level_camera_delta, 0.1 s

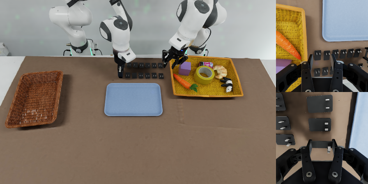R -85 846 746, -5 100 0, -2 -1 -100, 50. L 185 715 691, -24 97 -2, -97 -24 -3, 45. Camera 868, 2 81 58, 100 -2 0

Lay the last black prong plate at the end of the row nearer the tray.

R498509501500500500460 L509501498500500493499
